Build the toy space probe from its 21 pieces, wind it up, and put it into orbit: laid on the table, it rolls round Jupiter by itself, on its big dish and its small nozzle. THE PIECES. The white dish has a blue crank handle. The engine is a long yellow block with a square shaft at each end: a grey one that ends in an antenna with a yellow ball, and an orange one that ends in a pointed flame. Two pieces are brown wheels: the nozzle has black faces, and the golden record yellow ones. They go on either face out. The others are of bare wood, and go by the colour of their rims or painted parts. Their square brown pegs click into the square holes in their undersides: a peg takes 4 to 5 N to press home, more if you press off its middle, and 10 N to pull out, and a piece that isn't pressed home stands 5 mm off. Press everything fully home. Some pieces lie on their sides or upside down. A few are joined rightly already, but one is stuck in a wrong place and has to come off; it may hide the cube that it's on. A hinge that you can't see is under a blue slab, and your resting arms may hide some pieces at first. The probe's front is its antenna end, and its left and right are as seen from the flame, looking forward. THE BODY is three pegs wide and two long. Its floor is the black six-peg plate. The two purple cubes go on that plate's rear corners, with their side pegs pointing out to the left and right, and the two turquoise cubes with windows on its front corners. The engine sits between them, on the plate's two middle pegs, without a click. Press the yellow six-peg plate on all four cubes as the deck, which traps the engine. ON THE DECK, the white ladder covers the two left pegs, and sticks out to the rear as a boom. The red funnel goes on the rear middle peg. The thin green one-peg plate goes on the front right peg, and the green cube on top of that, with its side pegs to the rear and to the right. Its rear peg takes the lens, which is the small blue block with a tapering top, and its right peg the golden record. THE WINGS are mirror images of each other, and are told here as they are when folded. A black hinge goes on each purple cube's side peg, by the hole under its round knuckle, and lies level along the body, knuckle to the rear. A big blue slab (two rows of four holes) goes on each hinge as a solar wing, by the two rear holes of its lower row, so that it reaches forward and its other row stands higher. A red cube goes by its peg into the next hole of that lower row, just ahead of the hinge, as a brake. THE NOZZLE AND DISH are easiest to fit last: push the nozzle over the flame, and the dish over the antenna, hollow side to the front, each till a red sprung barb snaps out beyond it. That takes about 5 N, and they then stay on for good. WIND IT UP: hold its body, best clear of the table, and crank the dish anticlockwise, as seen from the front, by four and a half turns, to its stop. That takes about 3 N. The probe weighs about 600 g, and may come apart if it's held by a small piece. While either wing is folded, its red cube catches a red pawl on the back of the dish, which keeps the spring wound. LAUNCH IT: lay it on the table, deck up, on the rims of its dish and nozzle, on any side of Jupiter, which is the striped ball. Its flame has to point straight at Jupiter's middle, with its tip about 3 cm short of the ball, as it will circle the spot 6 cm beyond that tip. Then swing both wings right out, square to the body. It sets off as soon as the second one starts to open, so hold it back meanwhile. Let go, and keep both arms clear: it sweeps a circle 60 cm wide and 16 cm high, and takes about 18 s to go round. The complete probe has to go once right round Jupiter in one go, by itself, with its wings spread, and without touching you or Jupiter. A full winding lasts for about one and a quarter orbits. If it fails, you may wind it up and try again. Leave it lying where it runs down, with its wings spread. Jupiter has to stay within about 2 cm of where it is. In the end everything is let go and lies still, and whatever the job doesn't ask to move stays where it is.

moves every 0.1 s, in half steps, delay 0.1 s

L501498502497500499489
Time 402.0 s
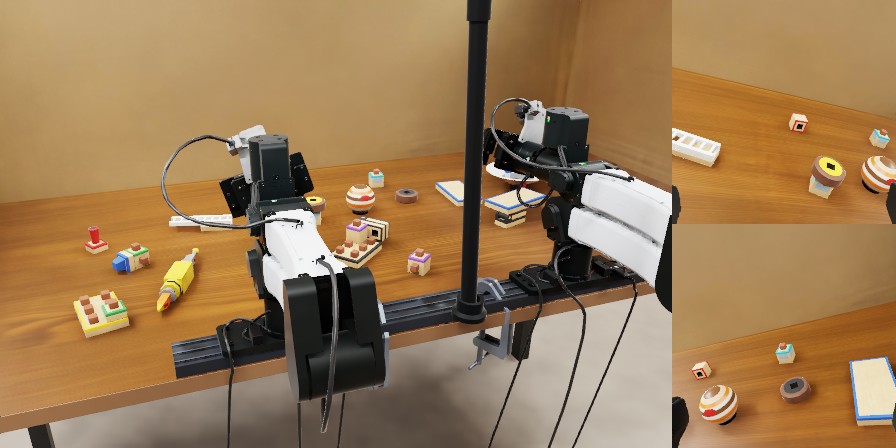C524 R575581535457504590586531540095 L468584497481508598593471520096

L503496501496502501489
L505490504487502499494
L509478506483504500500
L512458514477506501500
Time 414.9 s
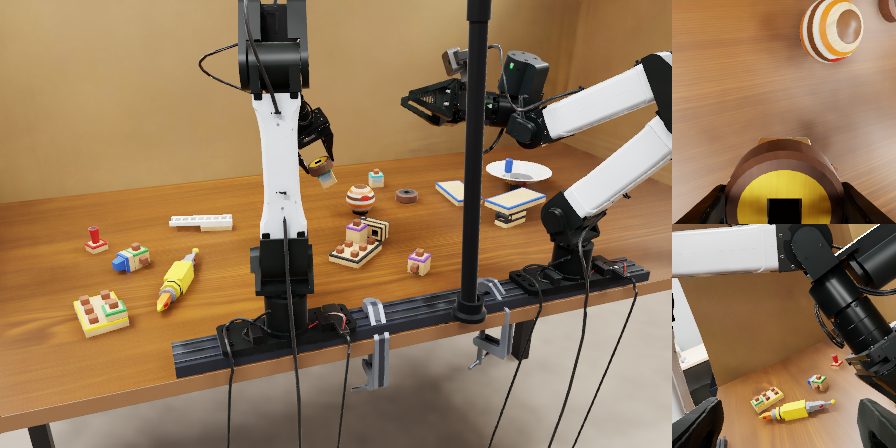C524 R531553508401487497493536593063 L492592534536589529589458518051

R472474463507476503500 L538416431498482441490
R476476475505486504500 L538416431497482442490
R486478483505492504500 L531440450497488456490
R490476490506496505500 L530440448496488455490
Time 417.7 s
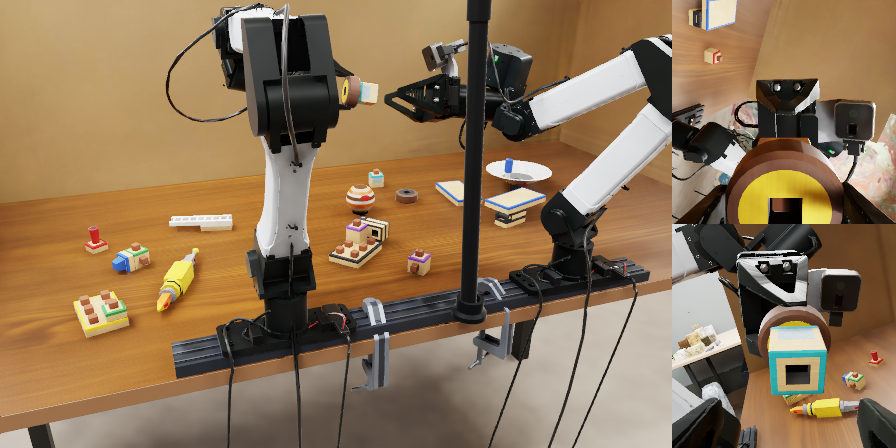C524 R524550501403488481478535591063 L507549498587525542510407535051

L504496488499500491490
L504496488499500491490
L504496488500500493490
L504496488500500493490
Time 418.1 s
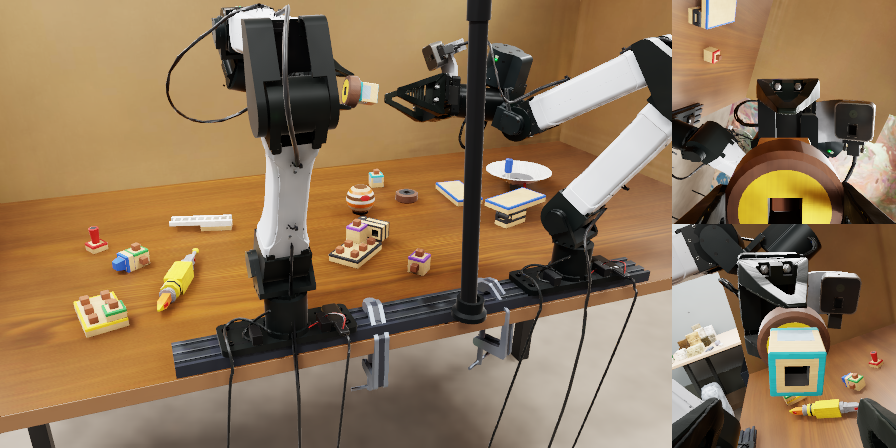C524 R524550501403488480477535591063 L507549498587525542509407536051

L504496488502502492490
L502496489500502493490
L502496489500500493490
L502496492502500492490
L502496492502500492490
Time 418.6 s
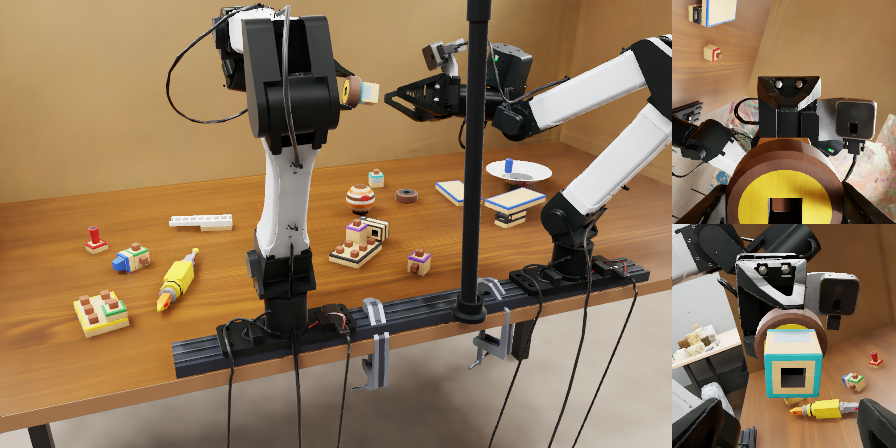C524 R524550501403488480477535591063 L507549497587525542509407536051

L503496491500500493490
L503496491500500493490
L503496491500500493490
L504498488500500493490
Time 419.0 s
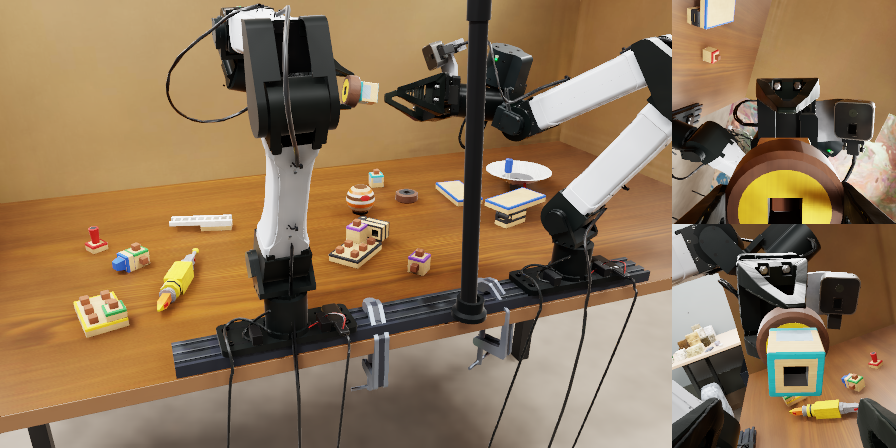C524 R524550501403488481478535591063 L507549498587525542509407535051

L504498488500502493490
R498500501 L504498488500502493490
R496500501499500503500 L502496489500502493490
R488502501501500504500 L503496491500500493490
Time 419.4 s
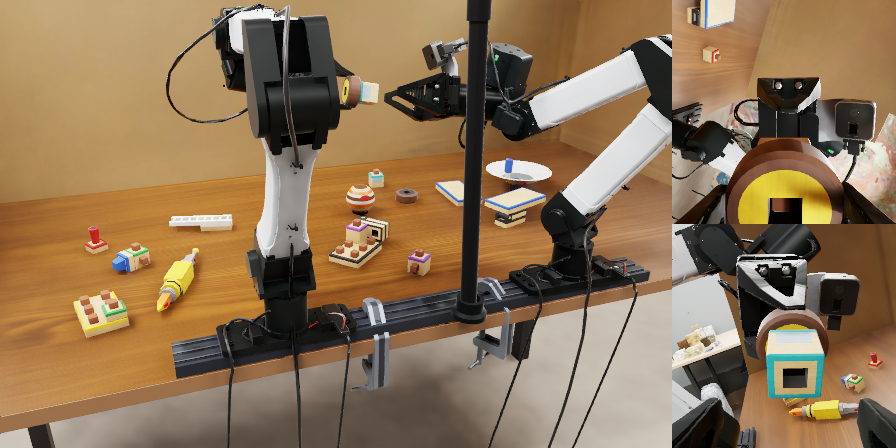C524 R524549501403487480477534591063 L507549498587525542509407536051

R484508501498500504500 L502496492500500493490
R477512501495500503500 L502496492500500493490
R472512502492500503500 L503496491500500493490
R468512503492500498500 L503496491500500493490
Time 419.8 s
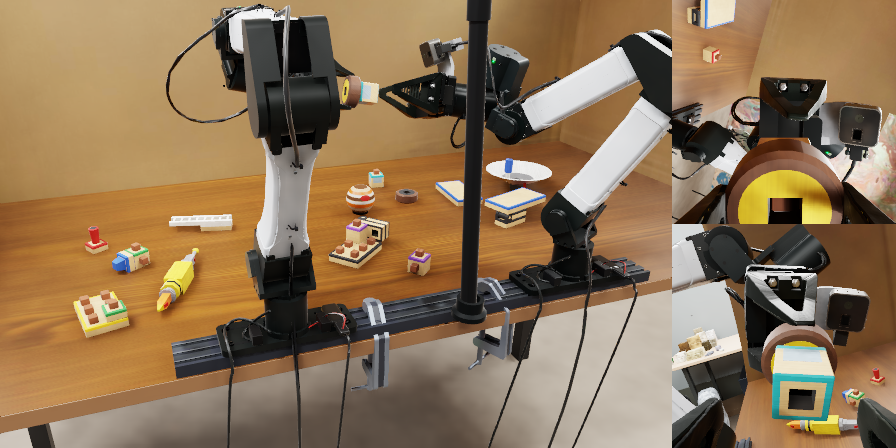C524 R521548500404483479474529592063 L507549498587525542509407535051

R468510503492500498500 L503496491500500493490
R478502503 L503496491499500491490
R481502504494502499500 L504496488500502493490
R482500502 L504498488499502491490
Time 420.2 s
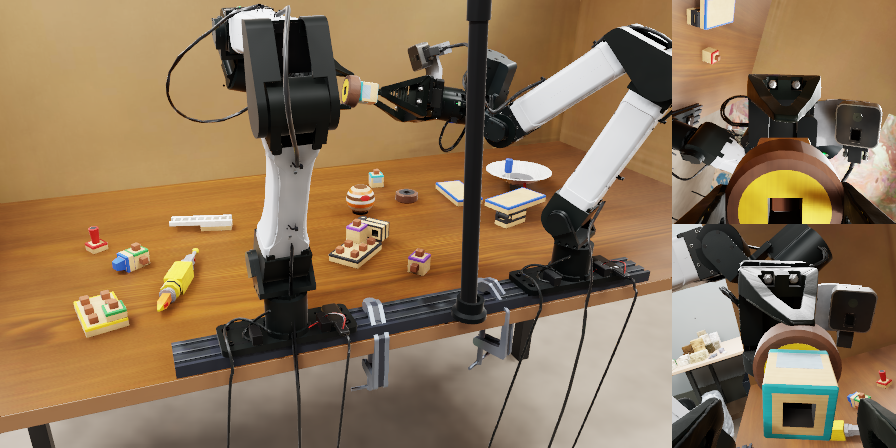C524 R516549499404482478473531591063 L507549498587525542509407535051

R481500501 L504496488500502493490
R485504503 L503496491500500493490
R482508502497502495500 L503496491500500493490
R482508502497502495500 L503496491500500493490
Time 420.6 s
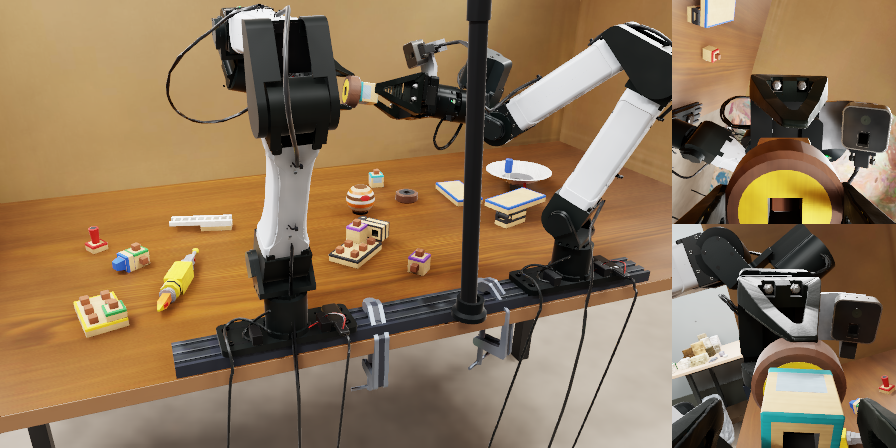C524 R514547499404481478473531591063 L507549498587525542509407536051

R485508503 L503496491500500493490
R491508504 L503496491500502493490
R491510504 L504498488500502493490
R492510503 L502498489500502493490
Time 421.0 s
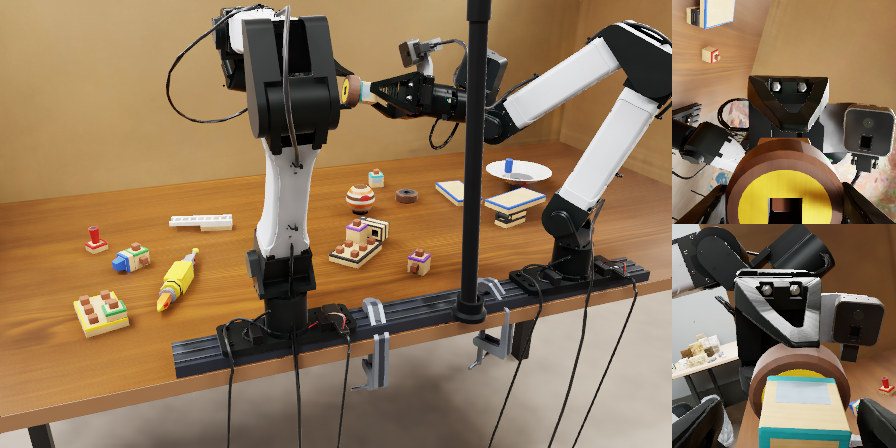C524 R512547498404481479474531591063 L507549498587525542509407536051

R495512503 L503496491500500493490
R496512505 L502496492501500494490
R495512503 L502496492500500493490
R497512502 L503496491500500493490
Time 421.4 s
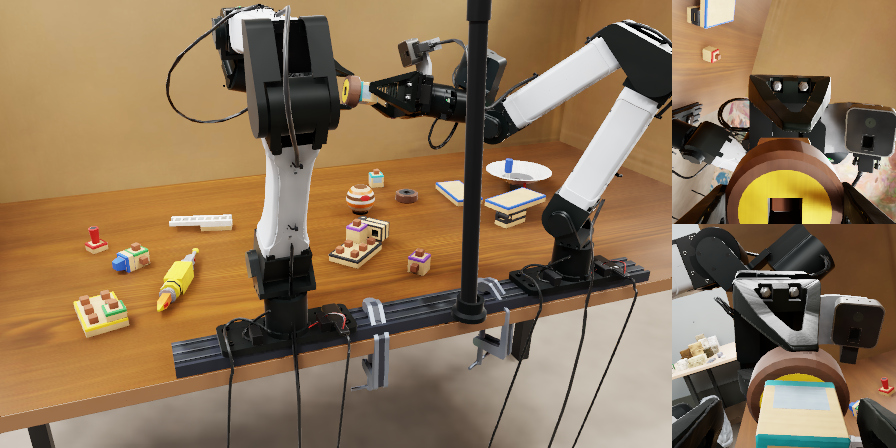C524 R512547498404481479474531591063 L507549498587525542509407536051

R497512502 L503496491500500493490
R497512502 L503496491500500493490
R497512502 L502498489500500493490
R497512502 L502498489500502493490
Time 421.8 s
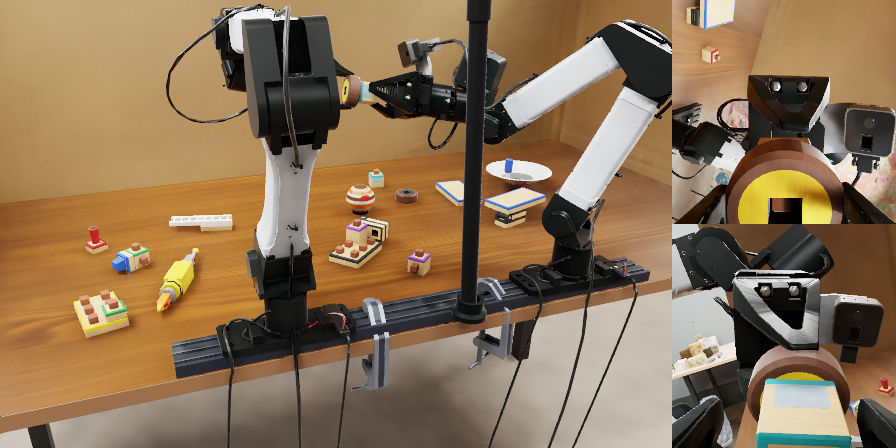C524 R512547499404481479474531591063 L507549498587525542509407536051

R497512502 L504498488500502493490
R497510502 L503496491500500493490
R498506501 L502496492500500493490
R500504500 L503496491500500493490
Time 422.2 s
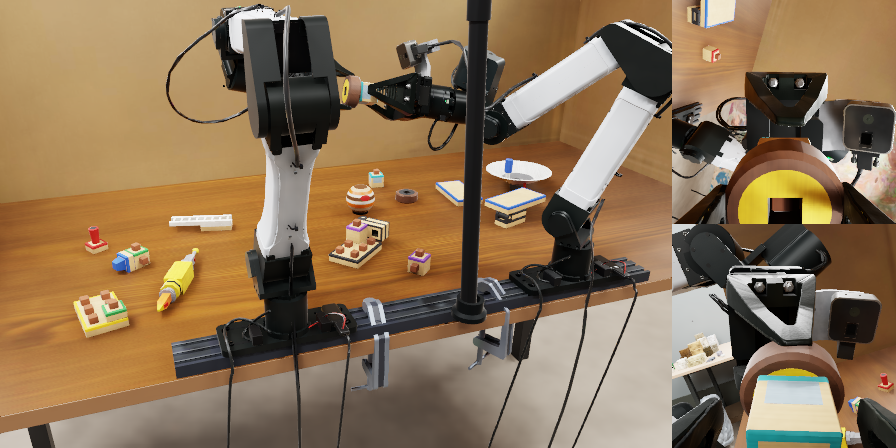C524 R512548499404482479474532591063 L507549498587525542509407536051

L503496491500500493490
L503496491500500493490
L502498489500502493490
R500502500500500500460 L504498488500502493490
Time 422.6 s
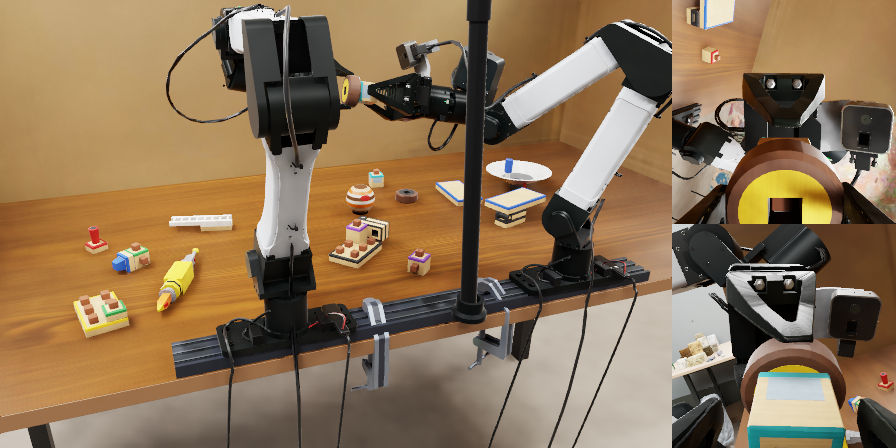C524 R511548499404482479474532591063 L507549498587525542509407536051

R500502500500500500460 L503496491500502493490
R500502500500500500460 L502496492500500493490
R500502500500500500469 L502496492500500493490
R500502500500500500469 L502496492500500493490
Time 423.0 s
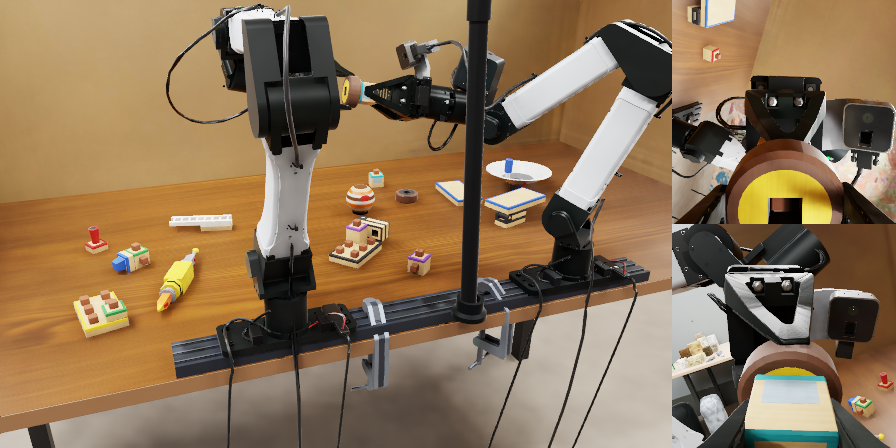C524 R511548499404482479475532591031 L507549497587525542509407536051

R500502500500500500469 L502496492500500493490
L503496491500500493490
L503496491500500493490
L502496492500500493490
L503496491500500493490
L503496491500500493490
L503496491500500493490
L503496491500500493490
L503496491500500493490
L503496491500500493490
L503496491500502493490
L503496491500502493490
L503496491500500493490
L503496491500500493490
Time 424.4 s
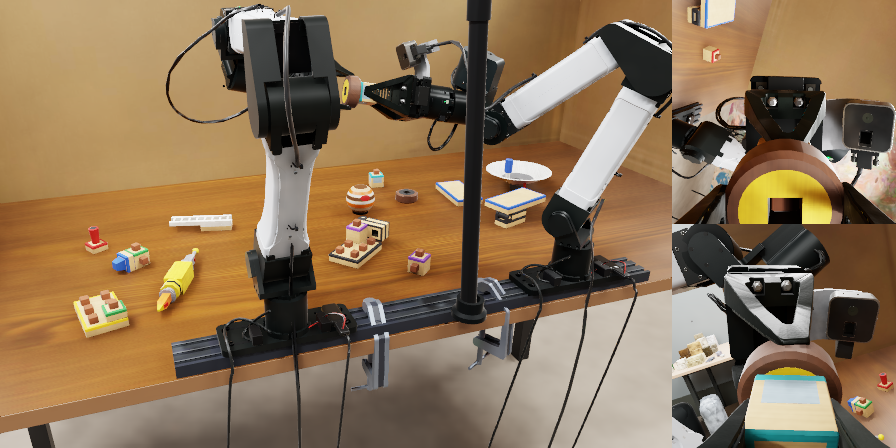C524 R511548499404482479475532591031 L507549498587525542509407536051

L503496491500500493490
R503504501 L503496491500500493490
R506504501 L503496491500500493490
R514506503 L503496491500500493490
R522508504 L503496491500502493490
R529510504 L503496491500502493490
R533510506 L502496492500500493490
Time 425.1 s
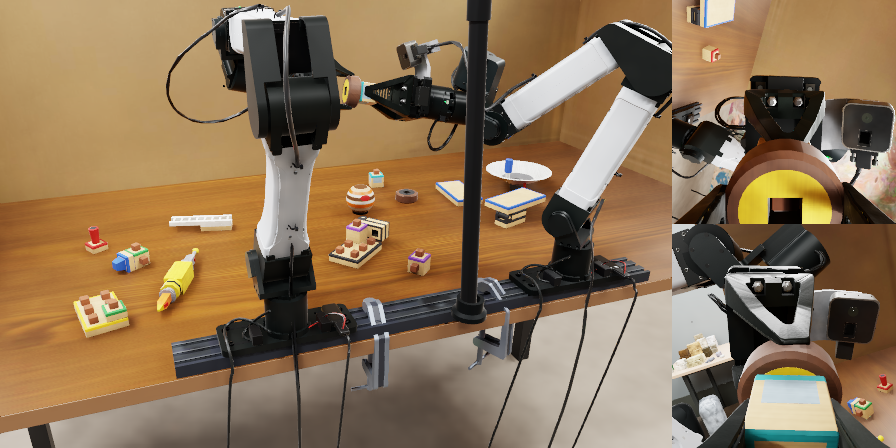C524 R512548499404482479474532591031 L507549497588525542509407536051

R537510509 L500496493500500493490
R539512512 L497496495500498493490
R541512513 L495494496500496493490
R542512515 L491494497500494493490
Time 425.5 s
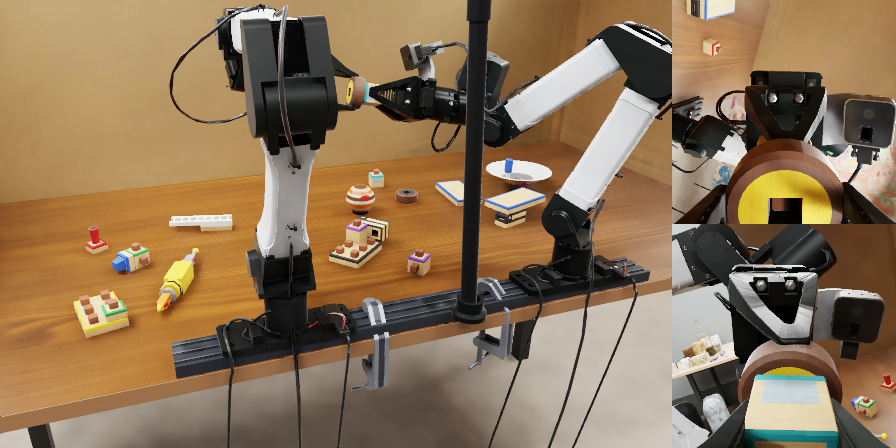C524 R514548498404481478473532591031 L509549497589525539510407536051

R540512516 L487494499500494493490
R538510517 L484492498501492494490
R526506506 L492492496501496494490
R515500497 L500492493
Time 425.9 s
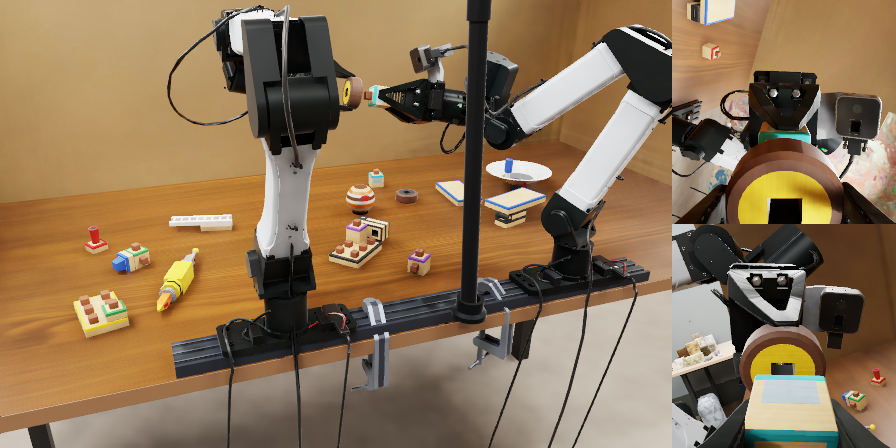C524 R517550501404482481476532592031 L507549497588524541509407536051

R512498497 L500492493
R513496498 L500492493
R512496499 L500492493
R512496499 L500492493
R512496499 L500492493
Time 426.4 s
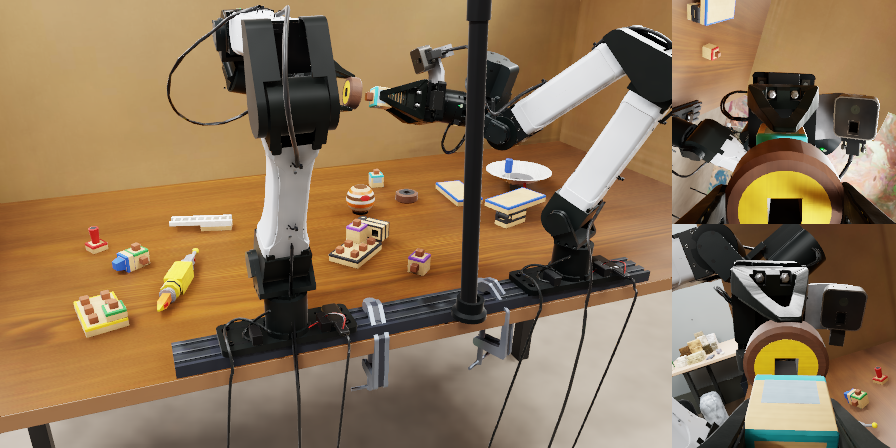C524 R518550501404482480475532591031 L507549497588524541509407536051

R512498499 L502492492
R512496499 L503494493
R512498499 L503496493
R512498499 L503496493
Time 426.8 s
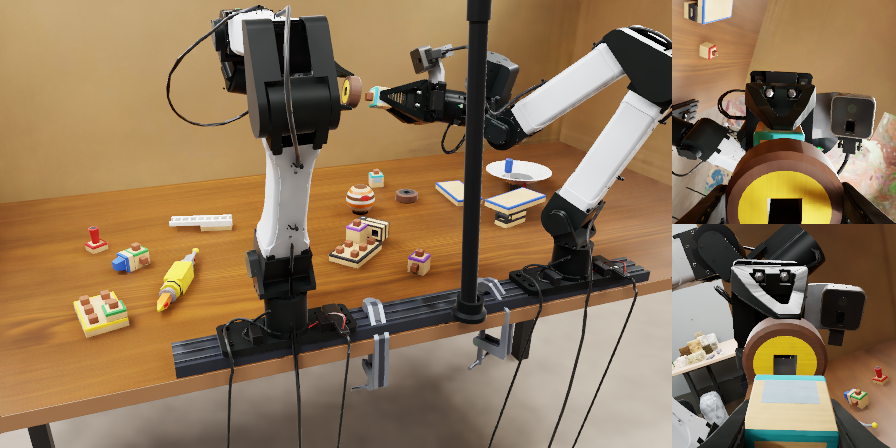C524 R518550501404482480475532591031 L507549497588523542507407536051

R512496499 L503496493
R512498499 L503496493
R512496499 L503496493
R512498499 L503496493
R512498499 L501496494
R512498499 L502498496
R512498499
R512498499
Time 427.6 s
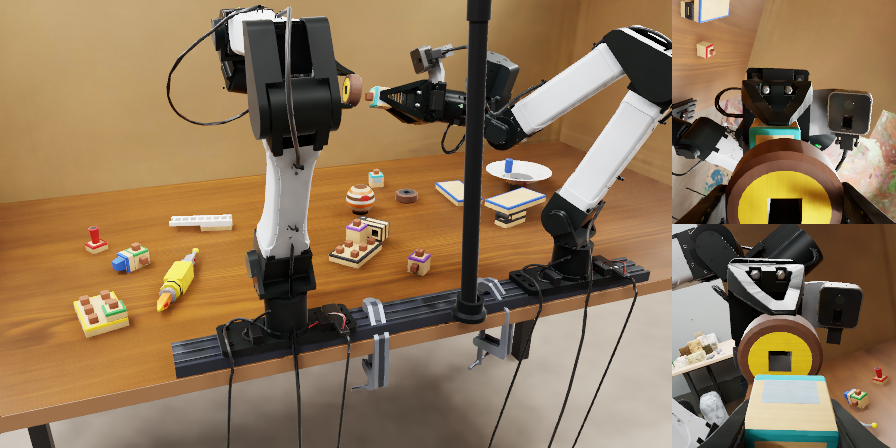C524 R518550501404482480475532591031 L507548497588522542507407535051

R509496499
R504498499
hold
hold
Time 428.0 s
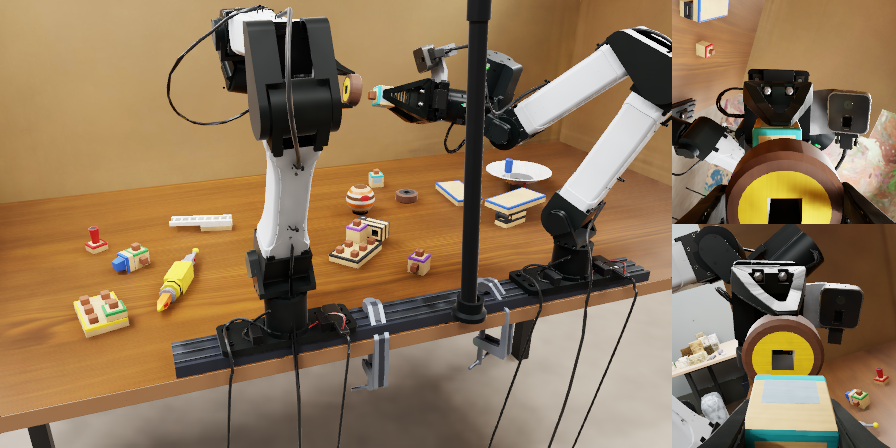C524 R519550500404482479474532591031 L507548497588522542507407535051

hold
hold
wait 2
R508502502 L501496497502500503490
R515504504 L502492496
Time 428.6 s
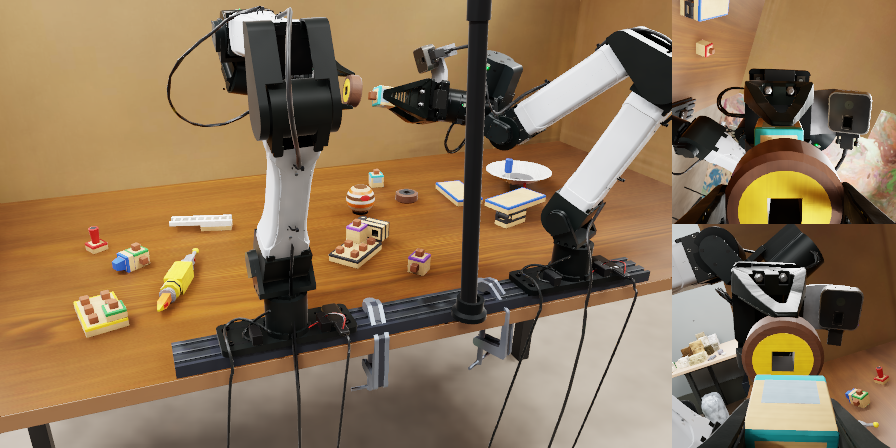C524 R519550500404482479474532591031 L507548497588522542506407536051

R511502502 L503482491510500510490
R506500498 L505472487514498517490
L504464485519496528490
L505458482523494538490
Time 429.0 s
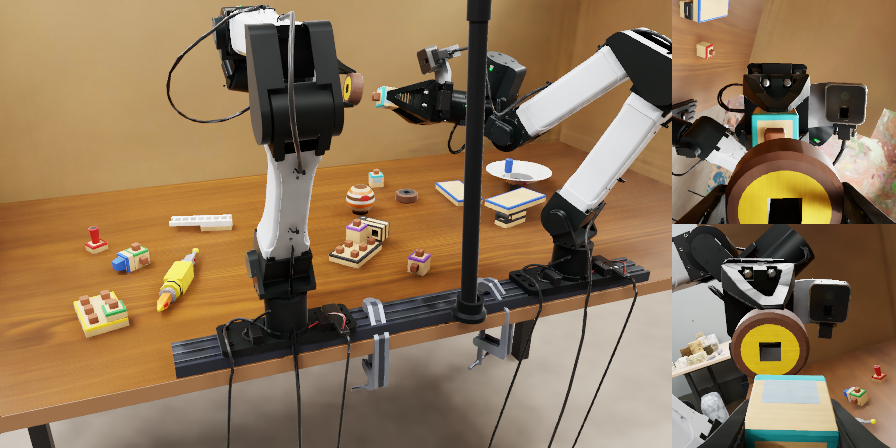C524 R521551501404482480475533591031 L507546495587523543509406533051

L502472484519492545490
L495490489517490549490
L484514501509486552490
L475532510505484554490
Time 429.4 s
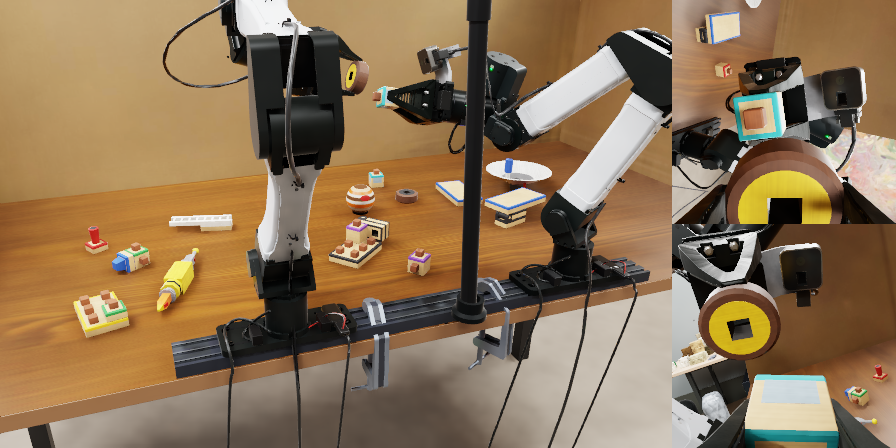C524 R521550501404482479475533591031 L509542492581534548525406524051

L466548518502480557490
L457556522499480559490
L450568527496478558490
L444580531492478559490
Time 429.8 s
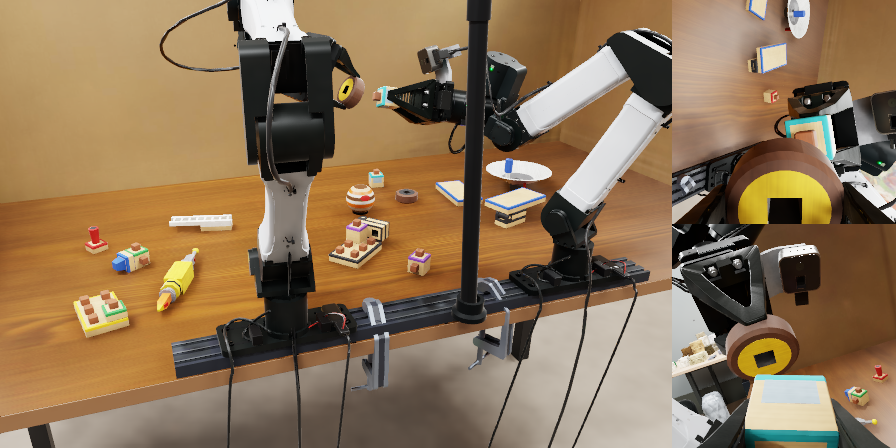C524 R521550501404482479474532591031 L506548492569550552542414527051

L443590529488480557490
L441596528485480556490
L450574522489484544490
L449574518486486543490
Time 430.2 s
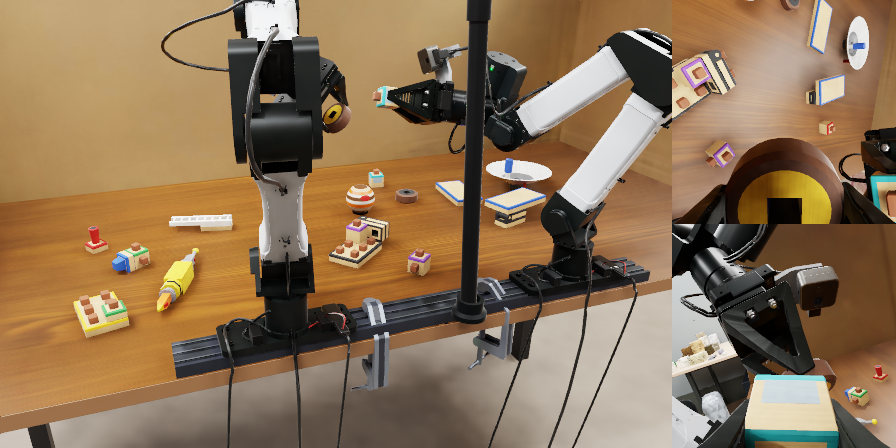C524 R521550501404482479474532591031 L500559496550567555559427534051

L449578518486488543490
L457572515485490539490
L456578510484490540490
L452580508485492542490
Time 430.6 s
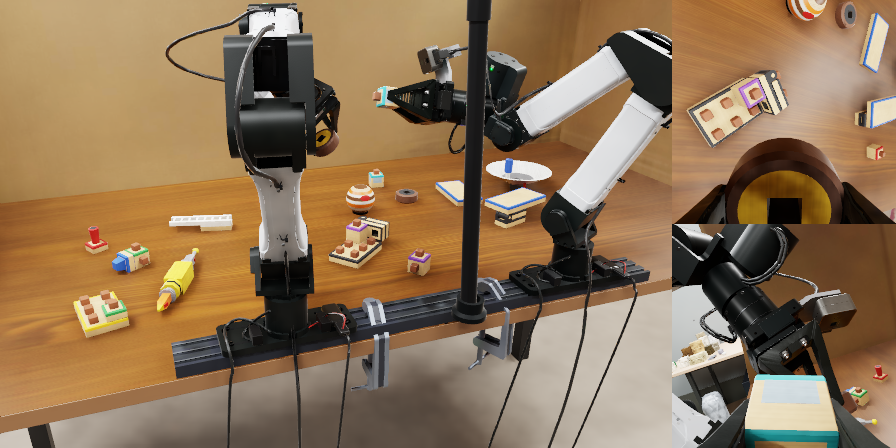C524 R521550501404482479474532591031 L494571498534579552568442544051

L456578506484492540490
L455580502481494540490
L454584497481494540490
L457584493481494540490
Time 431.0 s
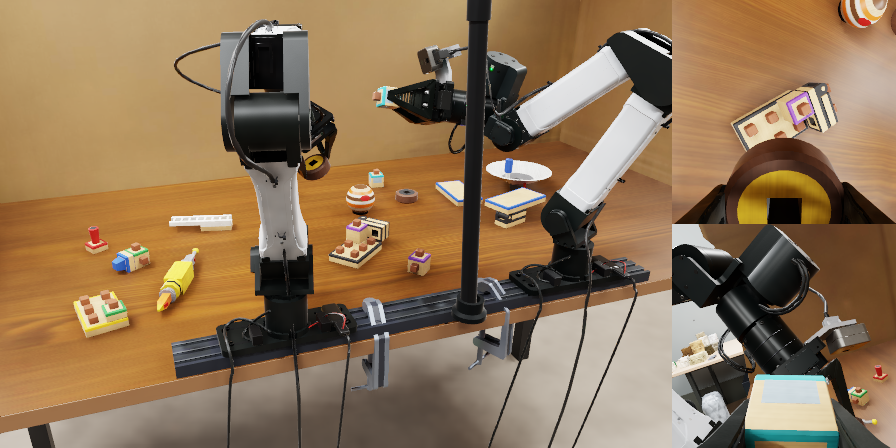C524 R521550501404482479474532591031 L490583499521586546574455550051

L459584487478496539490
L460584484477498537490
L459584479478498535490
L460582474478500535490
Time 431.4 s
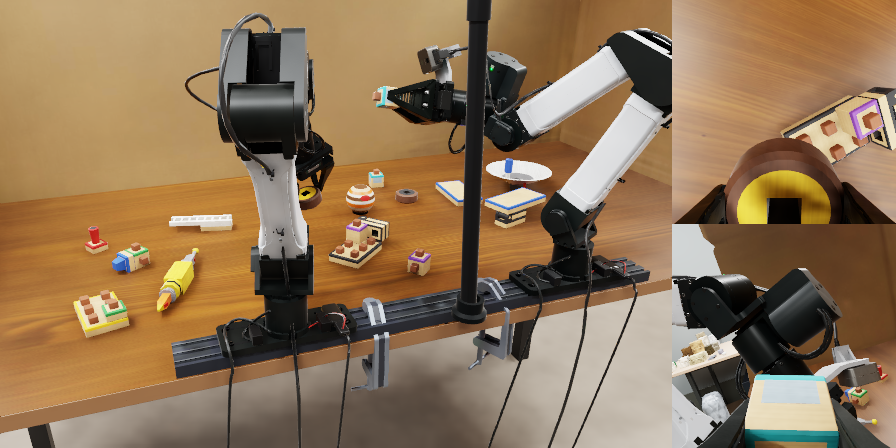C524 R521550501404482479474532591031 L487597496509593536578471555051

L464574471478502532490
L468564474480502528490
L472548480485502525490
L476538482487504523490
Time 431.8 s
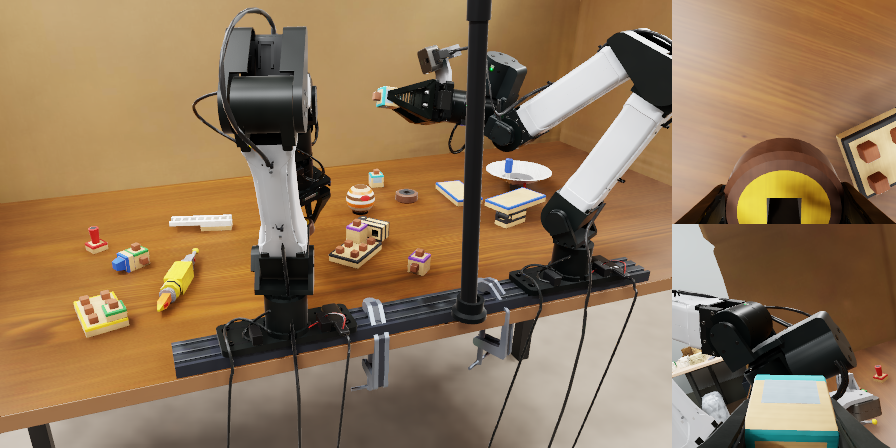C524 R521550501404482479474532591031 L484607492500596527580484558051

L479532483487504521490
L479528483488504518490
L479524487491502518490
L480520489492504517490
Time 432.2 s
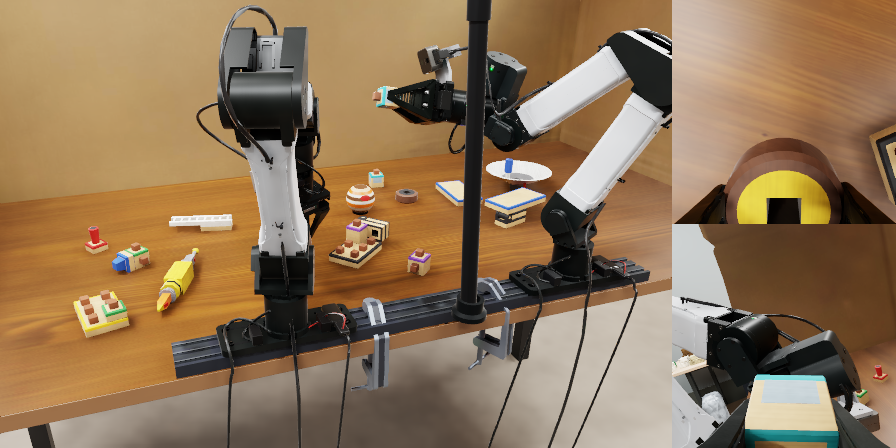C524 R521550501404482479474532591031 L482613489496598521581491558051

L482520488491504516490
L482518488493504514490
L482518488493504514490
L482514491493504514490
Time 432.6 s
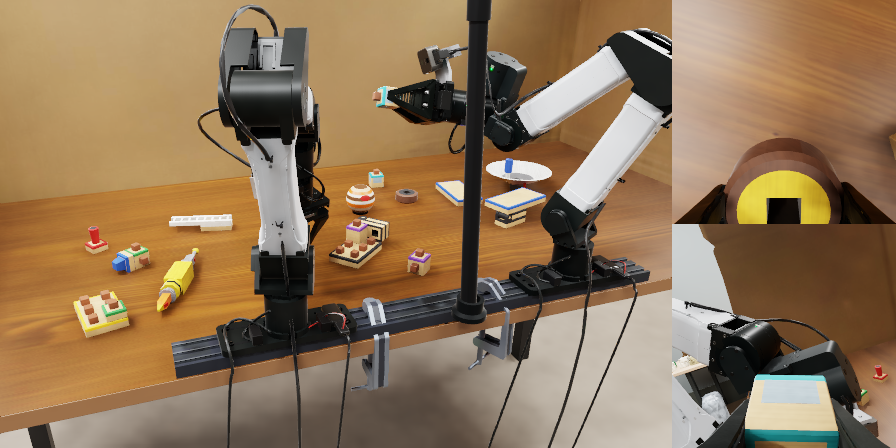C524 R521550501404482479474532591031 L482615488494598518581494558051

L484510494495504513490
L484506498496504515490
L484504498497502514490
L484504498496502512490
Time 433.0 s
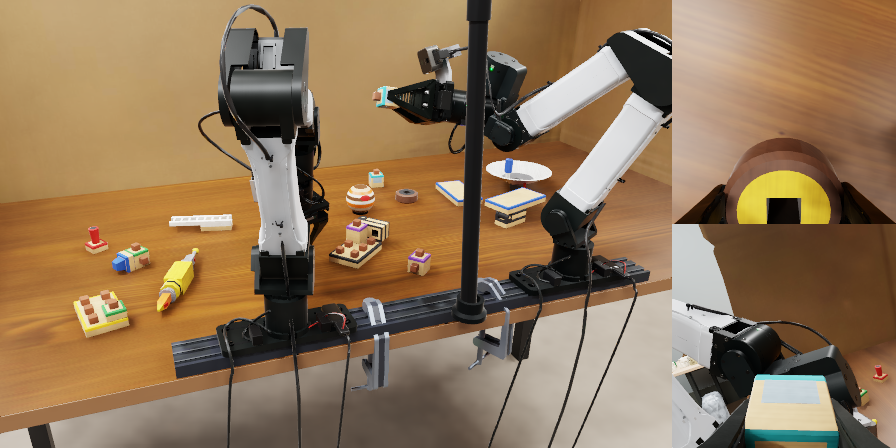C524 R521550501404482479474532591031 L481616487494598517581495558051

L486504497496502512490
L486504497496502512490
L486504497496502512490
L486504497496502512490
L486504497496502512490
L487502499498502511490
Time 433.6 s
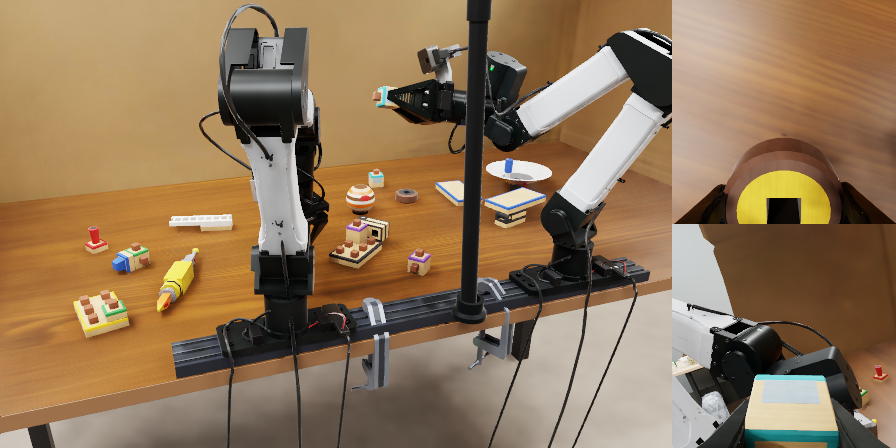C524 R521550501404482479474532591031 L481617487492598517582497558051

L490500500498502508490
L494500499
hold
hold
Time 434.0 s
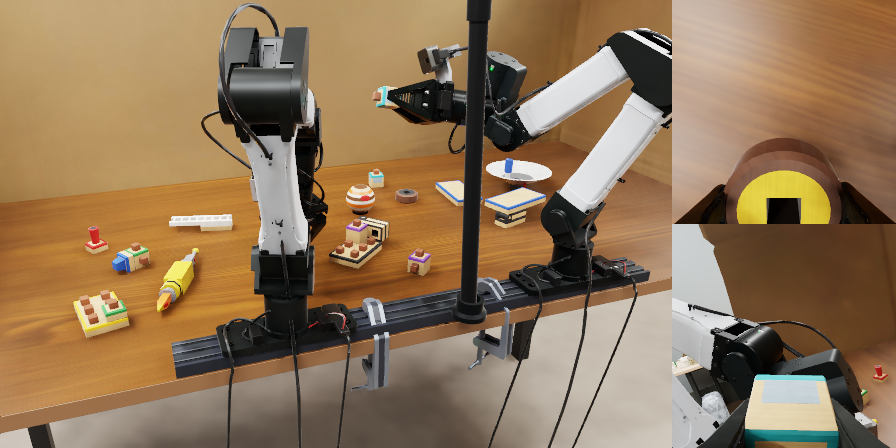C524 R521550501404482479474532591031 L480617487489598516582500558051

hold
L500504500
L500506500
L500514500
L500522500
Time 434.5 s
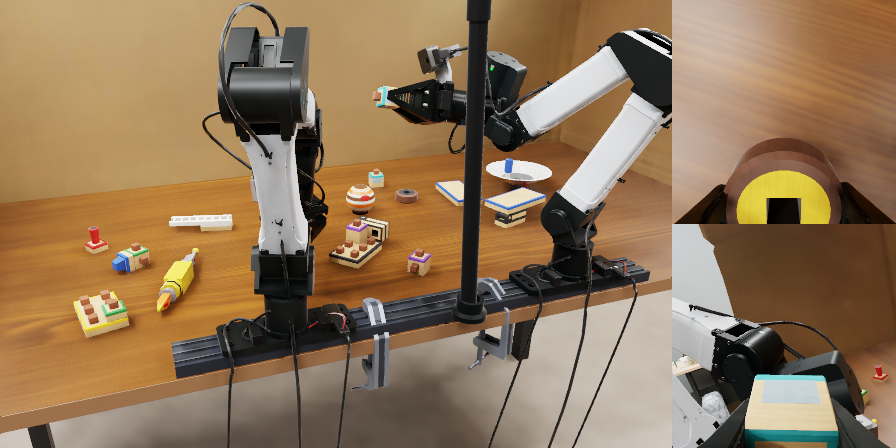C524 R521550501404482479474532591031 L480617487488598516582501557051

L499526498
L501526497
L499522498
L499518498
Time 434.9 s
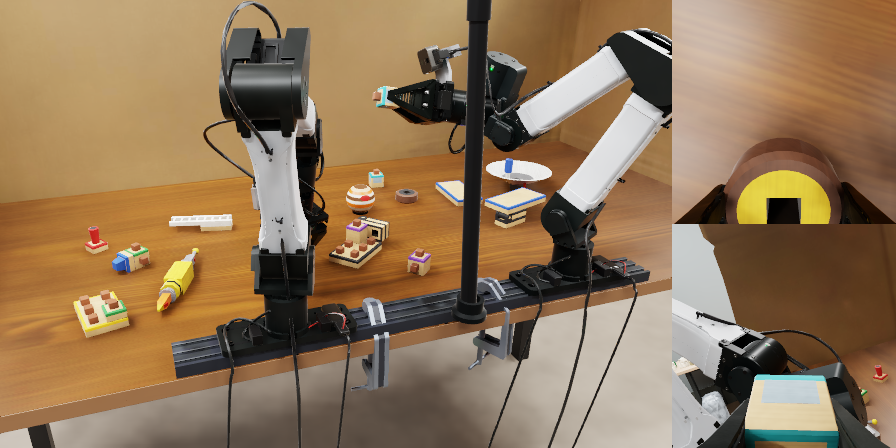C524 R521550501404482479474532591031 L480622487488598516582501557051

L499518498
L499518498
L499514498
L499510498
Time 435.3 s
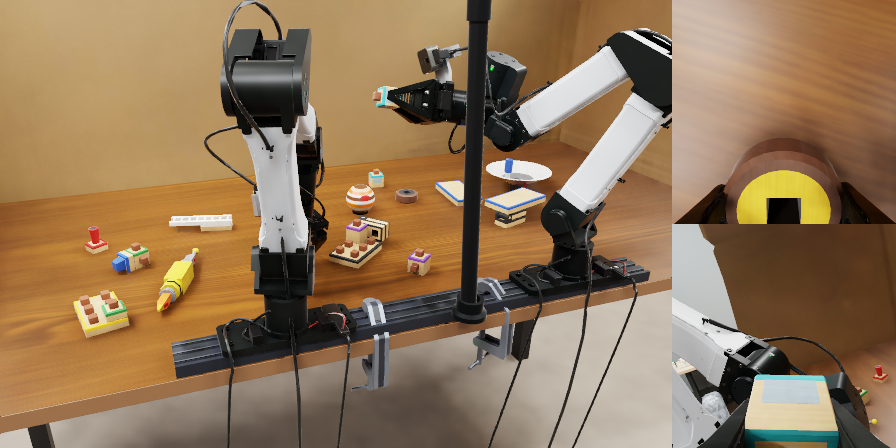C524 R521550501404482479474532591031 L480625487488598516582501557051

L500506500
hold
hold
hold
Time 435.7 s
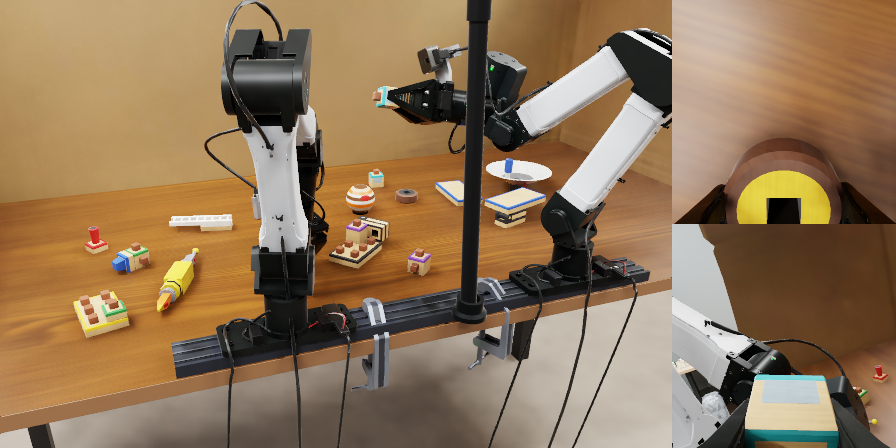C524 R521550501404482479474532591031 L480625487488598516582501557051

hold
R500498500 L500500500499500498521
R501496502504500502490 L500500500499500498521
R502494503512502504490 L498500501500500500519
R502490503518504505490
